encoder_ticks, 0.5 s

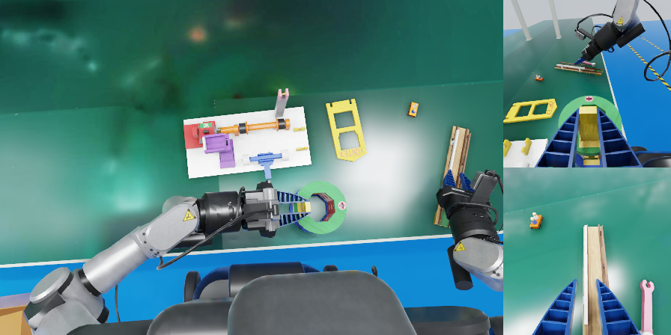R joints -8 -83 75 -97 51 44 63, 281 -523 62, 73 -25 -63, -32 -95 0, 26. L joints -16 39 -48 -110 -80 -34 -11, 219 -98 195, 0 -97 -26, -100 0 0, 22. Camera 184 21 1071, 15 -1 -99, -6 -100 0
1952,1099,2905,941,2623,2553,2762,26,1871,2494,1497,797,1135,1660,1922,22

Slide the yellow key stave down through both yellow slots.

1952,1099,2905,941,2623,2553,2762,26,1879,2479,1500,827,1153,1650,1960,0
